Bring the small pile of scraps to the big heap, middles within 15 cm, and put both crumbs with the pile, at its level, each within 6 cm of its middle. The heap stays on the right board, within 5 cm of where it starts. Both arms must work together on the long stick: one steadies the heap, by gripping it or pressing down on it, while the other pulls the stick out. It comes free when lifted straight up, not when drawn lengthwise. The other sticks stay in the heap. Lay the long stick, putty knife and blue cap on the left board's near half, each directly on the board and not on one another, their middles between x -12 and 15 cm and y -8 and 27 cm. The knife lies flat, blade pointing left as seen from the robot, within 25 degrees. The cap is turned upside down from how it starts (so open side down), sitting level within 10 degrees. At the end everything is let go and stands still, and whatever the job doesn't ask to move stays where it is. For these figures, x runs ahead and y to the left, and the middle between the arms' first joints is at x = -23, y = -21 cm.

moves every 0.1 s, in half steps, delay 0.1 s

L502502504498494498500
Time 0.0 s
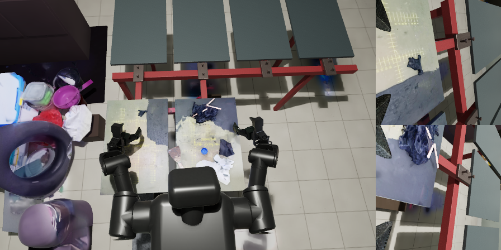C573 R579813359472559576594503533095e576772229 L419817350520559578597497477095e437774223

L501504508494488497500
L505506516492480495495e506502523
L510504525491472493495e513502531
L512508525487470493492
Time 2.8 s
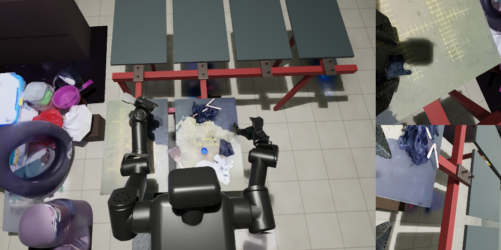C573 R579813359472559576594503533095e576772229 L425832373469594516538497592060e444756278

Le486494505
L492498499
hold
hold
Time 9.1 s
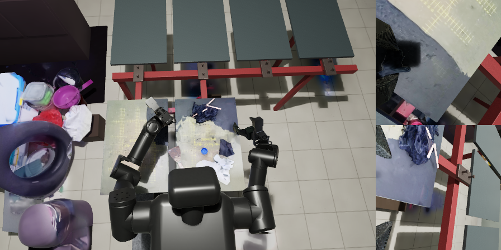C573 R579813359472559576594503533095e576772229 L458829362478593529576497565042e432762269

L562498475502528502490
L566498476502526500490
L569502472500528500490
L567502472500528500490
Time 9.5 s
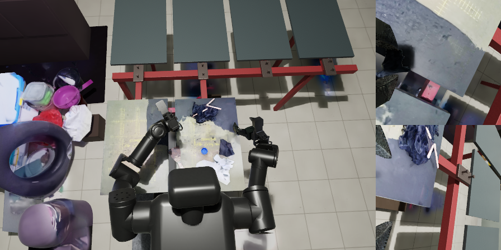C573 R579813359472559576594503533095e576772229 L471829357483593534587498550042e431762268

L569498474502526500490
L573498472502528500490
L573500470502528500490e501494510
L570500476502528500490e503490516
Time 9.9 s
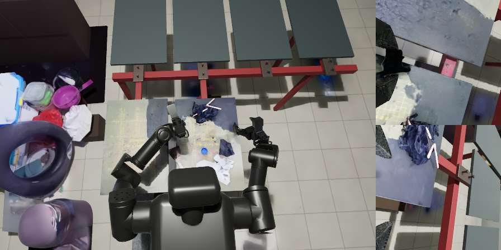C573 R579813359472559576594503533095e576772229 L485829351490592537595498532042e433763268

L568496482502528502490
L568496482502526502490
L575498491502528500490
L574500499502528500490
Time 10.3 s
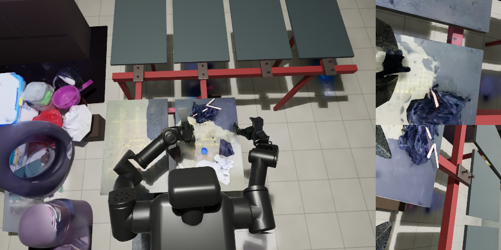C573 R579813359472559576594503533095e576772229 L499828347496592540599498513042e435761271

L572498504502526502490
L574500509502526502490e536472541
L575500513502526502490e540466546
L567498516502526502490
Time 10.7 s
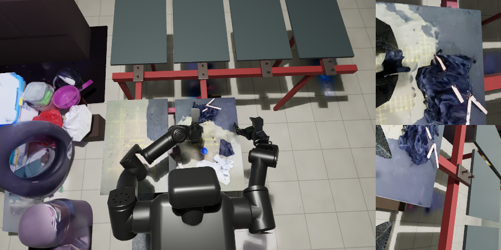C573 R579813359472559576594503533095e576772229 L514829348504591541600499494042e443757277

L569504514502526502490
L567512516502524502490
L543508510500514502490
L520518506500508502490
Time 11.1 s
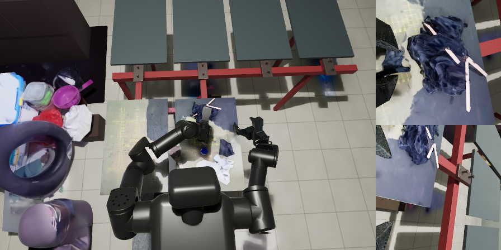C573 R579813359472559576594503533095e576772229 L528830350510591540597499478042e452752283

L514534505500506502490
L510532499
L499518506
L498510502502502500516
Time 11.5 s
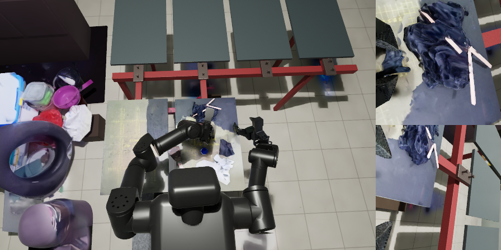C573 R579813359472559576594503533095e576772229 L530835351511591540597500474042e455748286

L498506502502502500516e500504496
L500502500500500500513
L502502496498500500505
L502488496
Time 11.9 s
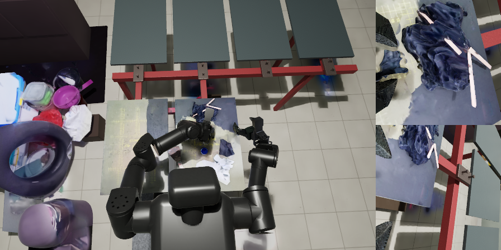C573 R579813359472559576594503533095e576772229 L530835352511591541596500474055e455748286

L500476498
L502452502
L502436504
L504436504
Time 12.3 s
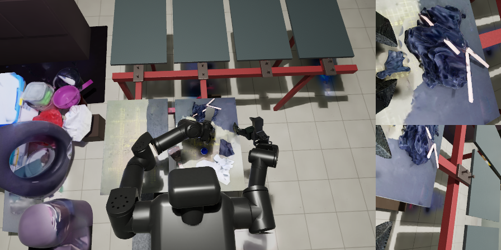C573 R579813359472559576594503533095e576772229 L530830350510591540596501474056e453747287

L504444504
L502470504
L502488504
hold
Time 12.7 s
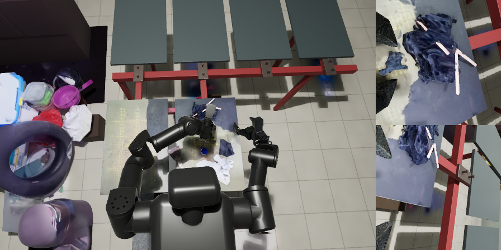C573 R579813359472559576594503533095e576772230 L530821351511591540596500473056e451746289

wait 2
R491500505498494498495 L499486512
R483502511494488495495 L500474522500502498500
R468502521491478489485e561484542 L499474534504512496491
R457500530487472487487e573476559 L499482536509522495491
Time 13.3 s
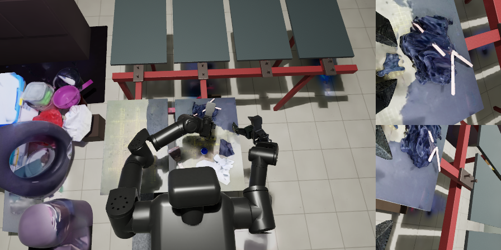C573 R576813360468562572592502539091e580771233 L531818353513591540596499471055e451744290

R457498532485466483479 L491492535510526497484
R453494536487466483485 L491500529510528497489
R454496538487466483479 L496500526510530495484e474468518
R452496538485466485485 L494502526509530495488e474468518
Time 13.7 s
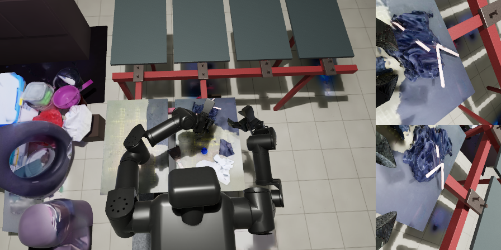C573 R566814365460572557581499559069e591766247 L531817359525587542588497453040e447739293

R456494540485466483479 L491500529510530497483
R458492540487468483485 L494500526510526497488
R475492530495480490490 L492502517506516501492
R480492524497484492485 L495502514504514500488
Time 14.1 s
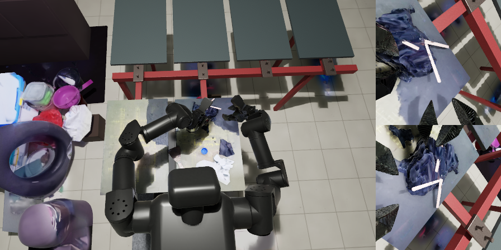C573 R557815371457581539566498575048e595758265 L530817364536584541577498437023e442734296

R478500518493484491487 L501500514504516496490
R476496522493482491491 L497502516506514499492
R480494520495486493500 L493504513504510500500
R489496513498492496500 L495502508502506500500
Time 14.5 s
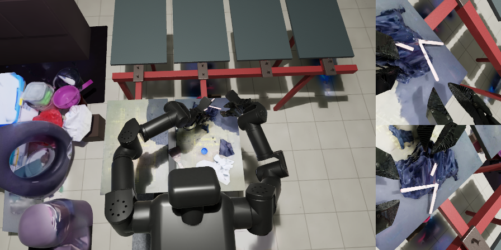C573 R553815374458585530557499582035e593753273 L531817366542582539570498429013e441732297

R489496509498494496492 L495502508502504498500
R489500507496492496492 L497502508502506498500
R485498511496490498494 L497502508502508500500
R487498511496492496500 L497500508504506500500
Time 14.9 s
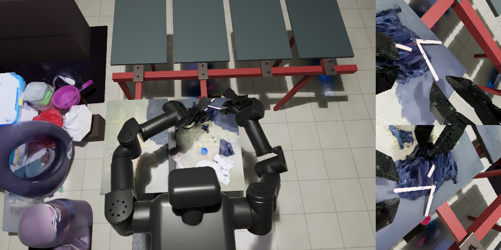C573 R551815376458587526552500586029e592751278 L530817367545581538567498425012e440732297

R487498511496492496500 L497500508504506498500
R489496509498494498500 L498502504
R497498506 L498502504
L500502502
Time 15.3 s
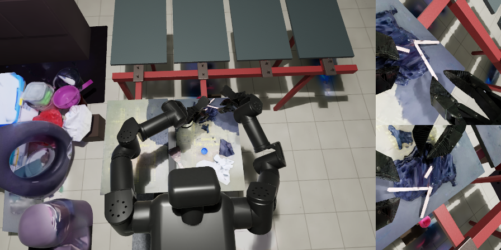C573 R549815377459588522548500588028e590749282 L530817368547580538564499423012e440731297

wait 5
R496504500 L498502500
R494510501 L496504500
R496510502 L494506499
R498510502 L494506499
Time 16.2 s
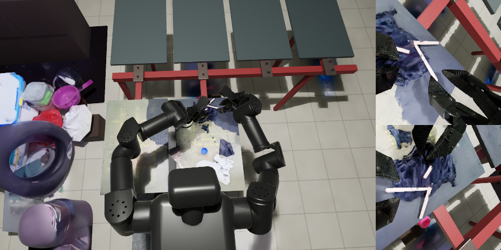C573 R548816377459588522548500588028e589749282 L530817369547579538564500423012e440731297

R498512502 L494508497
R498510502 L496508498
R498512500 L496508498
R500514500 L496510500
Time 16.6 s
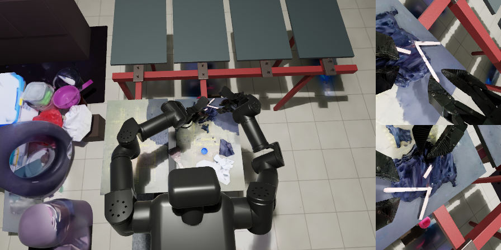C573 R548818378459588522548500588028e588749282 L529818368547579539564500423012e439731297

R500512500 L496510500
R500514498 L496510498
R500514498 L498510498
R500512498 L498508498
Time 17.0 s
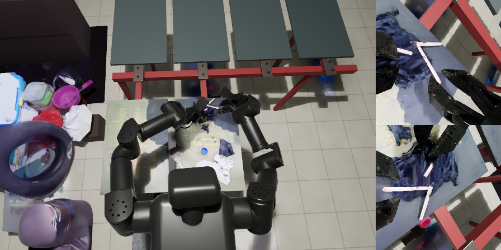C573 R548820378459588522548500588028e588750282 L529820369547579539564500423012e440732297

R500506498 L498508498
L500508498
L500512498
L500512498
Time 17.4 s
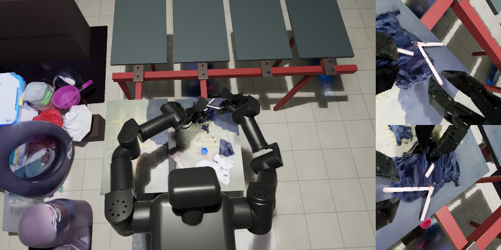C573 R548821378459589522548500588028e587750282 L529821369547579539564500423012e440733296

L500512498
L500510498
L500500500
L500500500
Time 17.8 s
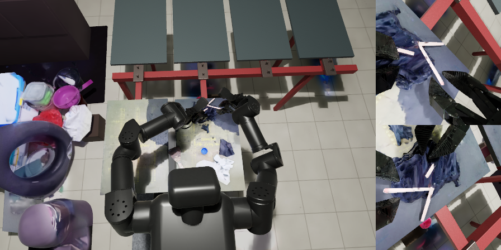C573 R548821378459589522548500588028e587750282 L529822369547579539564500423012e440733296

L500498500
hold
L496506496
L495510493
L495512493
L495512493
L495510493
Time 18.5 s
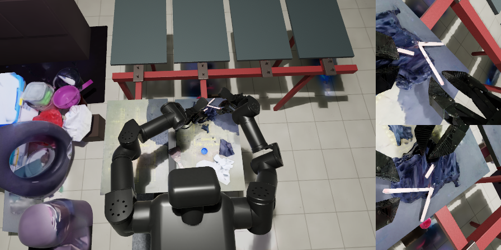C573 R548821378459589522548500588028e587750282 L529822369547579539564499423012e440733296

L495510493
L497510494
L497510494
L495510493
L495510493
L497510494
R502500500 L497510494
R502502502 L495510493
R502502502500500500472 L495510493
R502500500500500500472 L497510494
R500498500500500500481 L497510494
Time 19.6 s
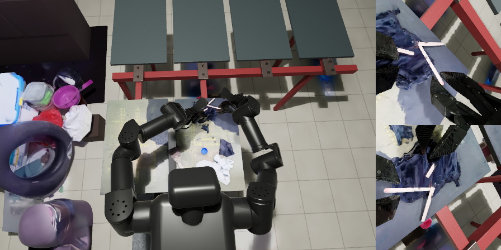C573 R548822378459589522548500588013e587750282 L529822369547579539564499423012e440733296

R498498500500500500495 L495510493
R498500500500500500495 L495510493
R500500500500500500495 L497510494
R500492500 L495510493
R500484500 L495510493
R500472500 L495510493
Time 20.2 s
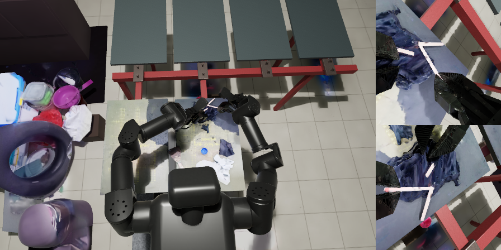C573 R548821378459588522548500588006e588750282 L529822369548579539564499423012e440733296

R504462502 L495510493
R504448504 L495510493
R504442504 L495510493
R503464506 L495510493
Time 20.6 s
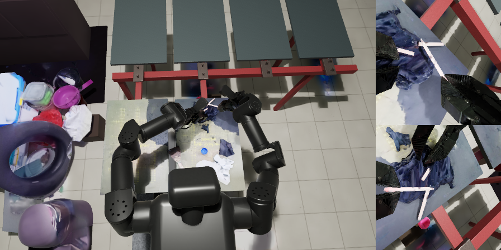C573 R547813377458588521548501588006e589748282 L529822369548579539564499423012e440733296

R504488504 L495510493
R504500500 L495510493
R504502500 L495510493
R504502500 L495510493
R504502500 L495510493
R504502500 L495510493
L495510493
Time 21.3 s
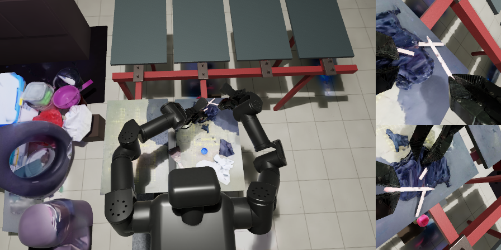C573 R548809378459588522548500588005e590747283 L529822369548579539564499423012e440733296

L495510493
L495510493
R493500493 L485496489
R483500486500498502495 L476480482
R468500477502496504495 L458468480500500498500
R460500470501496506495 L449458481
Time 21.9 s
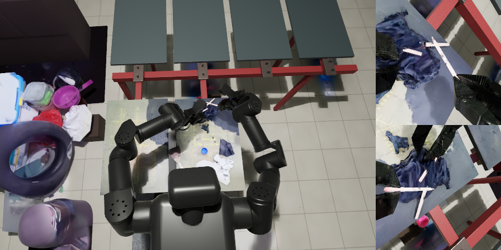C573 R546809376459588522548500588005e590748282 L525821366547580538564499423012e435733295

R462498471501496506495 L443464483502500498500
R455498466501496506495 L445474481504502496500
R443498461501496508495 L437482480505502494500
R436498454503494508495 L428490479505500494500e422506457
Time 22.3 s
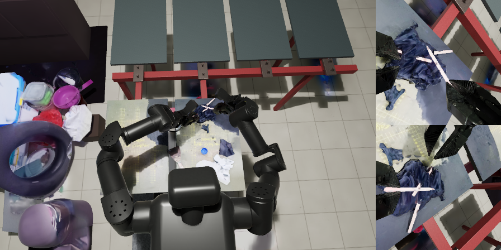C573 R538809370455586522545500589006e590752278 L514815363549578540563500423012e420730292

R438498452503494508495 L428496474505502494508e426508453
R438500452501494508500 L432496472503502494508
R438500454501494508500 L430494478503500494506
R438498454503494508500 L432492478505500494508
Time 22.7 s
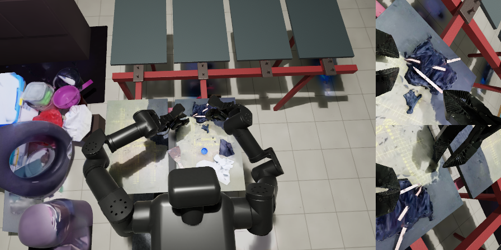C573 R526809361450584522542501591000e589757273 L499813358552574542563500422018e406730284

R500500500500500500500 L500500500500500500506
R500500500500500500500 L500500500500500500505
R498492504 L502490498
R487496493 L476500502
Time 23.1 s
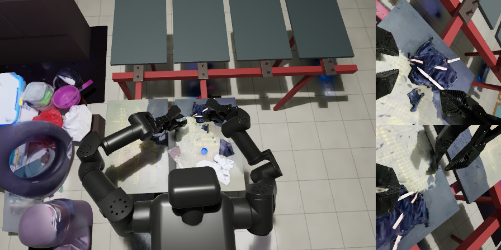C573 R523808359449583523541500591000e588758271 L495812357554573542562500422024e402730281

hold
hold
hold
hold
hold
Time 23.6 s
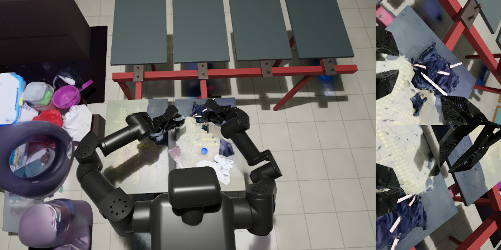C573 R522808358448582523540501591000e588759270 L494812358553573543563500422025e401729280

hold
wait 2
R504502504500498500523 L508500503500506502536
R507504509500496500523 L514502505500510504536
R519508516500492502516 L523504512499518508521
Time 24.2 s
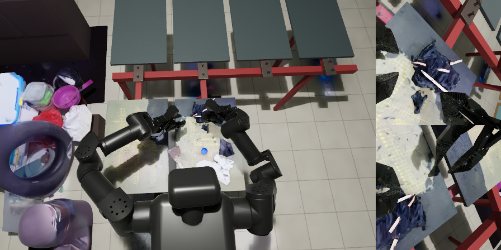C573 R522809358448582522539501592009e588758270 L495813357554573541560500420041e402729281

R528510525500490502505 L529508513499526510505
R538512529500492500500 L535506517501530510492
R534510529502490500500 L532508519501530512492
R534512529502490500493 L534510519499530512487
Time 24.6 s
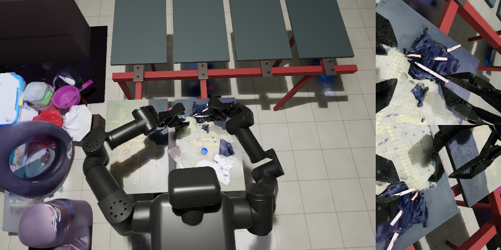C573 R526811362445581518532501595020e590756273 L502814358556577530544503410052e409727287

R536512529500490500493 L534508519499530512490
R536512529500490502491 L532508519501528512487
R534510529500490502494 L532506519501528512491
R522508518 L519504514501518508494
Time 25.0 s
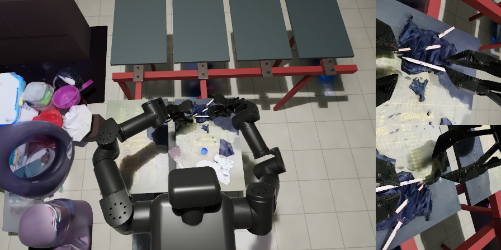C573 R532813367442580514524501597012e591753276 L509816361555582516522504403039e421725295

R517504516500496498500 L515504515501514506490
R515506513502494500500 L513506511499514508491
R517506514500494500500 L517504512501514506494
R515504511500494500500 L513502511502512504500e532506505
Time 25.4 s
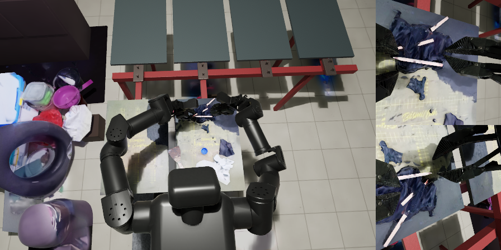C573 R536815370442580512521500598009e591751279 L514817362553584509510505401029e429724298

R505500510 L503504508500506504500
R505502507 L510502505500506502495
R507504507500496500500 L512502505500510504495
R511504509 L511504507500510504500
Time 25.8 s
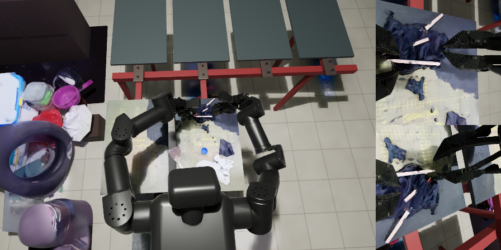C573 R537816372441580511518500598009e590749281 L516818363552585506503505400026e434724299

R509502509500496500500 L509502509500508504500
R504500504 L501500508
L497500506
L496500504
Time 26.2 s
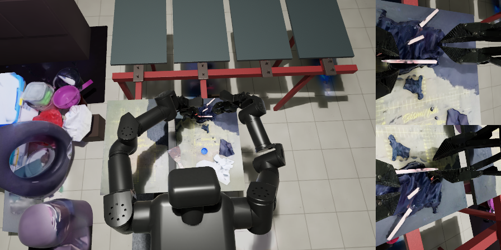C573 R539816373441580510516500599009e589748283 L518818364550586503498504400023e439724300

L498500504
L498500504
L498500504
hold
hold
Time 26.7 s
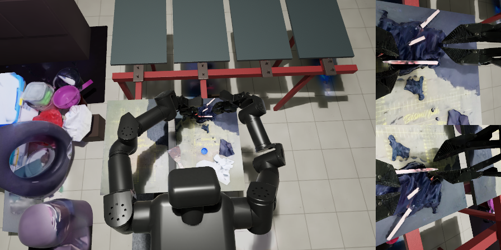C573 R539816373441580510516500599009e589748283 L517818364550586503499504400023e439724300

hold
R500504500 L500506500
R500506502 L500512500
R500504502 L500510500
R500504502 L498512498
R502506502 L500514500
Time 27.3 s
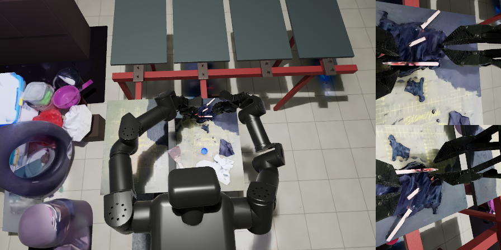C573 R539817373441580509516500599009e589748283 L517819365550586504499505400023e440725300

R502506502 L500514498
R502506502500502500500 L500514496
R502506502 L500516498
R502506502 L500512498
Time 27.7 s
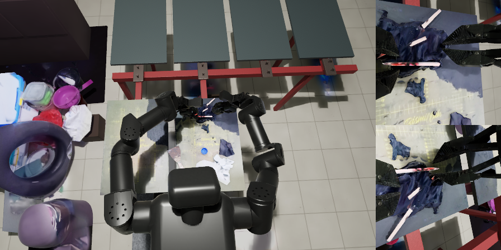C573 R539818373441580509516500599009e588748284 L517821365550586504498505400023e441726299

R502506502 L500512498502500500500
R500508502 L500514498
R500504502 L500514496
R502506502 L498508498
